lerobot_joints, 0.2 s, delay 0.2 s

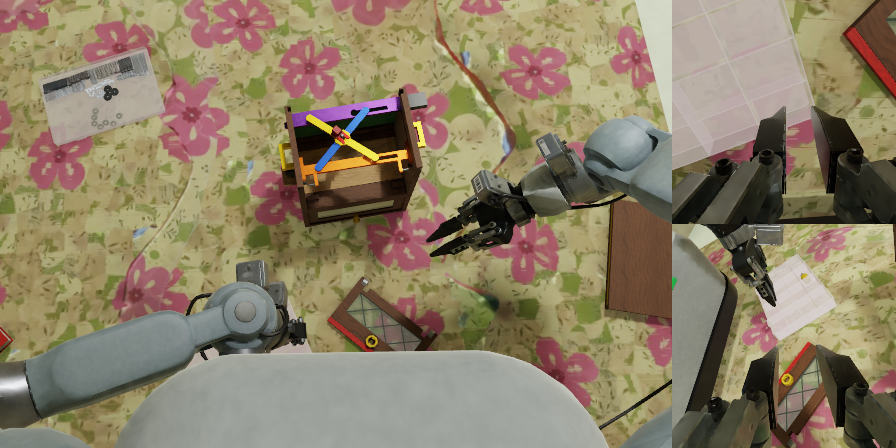R joints 7 35 -89 76 62 13 -64, 312 -151 247, -31 81 -50, 91 10 -41, 26. L joints 47 -46 43 -110 -114 16 -64, 183 79 97, -2 -16 -99, 10 -98 16, 16. Camera 97 6 1200, 26 0 -97, -2 -100 0
{"right_j1.pos": 6.7, "right_j2.pos": 35.0, "right_j3.pos": -88.7, "right_j4.pos": 76.3, "right_j5.pos": 62.5, "right_j6.pos": 13.2, "right_j7.pos": -64.4, "right_grip.pos": 26, "left_j1.pos": 47.3, "left_j2.pos": -46.2, "left_j3.pos": 43.3, "left_j4.pos": -110.4, "left_j5.pos": -114.1, "left_j6.pos": 15.6, "left_j7.pos": -63.8, "left_grip.pos": 16}

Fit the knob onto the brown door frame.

{"right_j1.pos": 6.4, "right_j2.pos": 37.7, "right_j3.pos": -85.3, "right_j4.pos": 69.5, "right_j5.pos": 67.7, "right_j6.pos": 20.3, "right_j7.pos": -75.5, "right_grip.pos": 27, "left_j1.pos": 44.5, "left_j2.pos": -40.1, "left_j3.pos": 45.0, "left_j4.pos": -110.5, "left_j5.pos": -111.2, "left_j6.pos": 26.3, "left_j7.pos": -56.5, "left_grip.pos": 17}
